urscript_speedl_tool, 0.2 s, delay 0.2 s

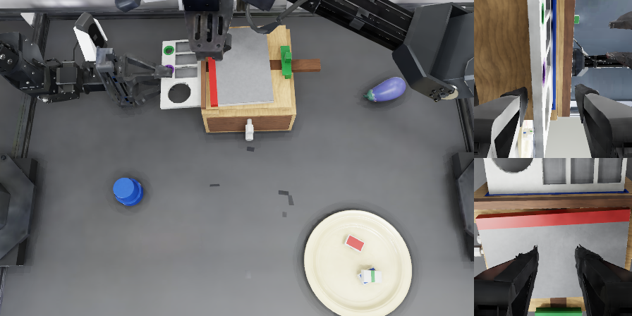R -41 518 351, -3 100 0, 1 0 100, 29. L -130 589 332, 100 3 7, 2 -100 1, 38. Camera 679, -1 95 30, 100 1 0

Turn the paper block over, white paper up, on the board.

speedl(in_tool([-0.010, 0.016, 0.017, 0.01, 0.01, -0.41]), a=5) # right
rq_move(134) # right
speedl(in_tool([-0.011, 0.025, -0.069, -0.01, 0.19, 0.03]), a=5) # left
rq_move(101) # left
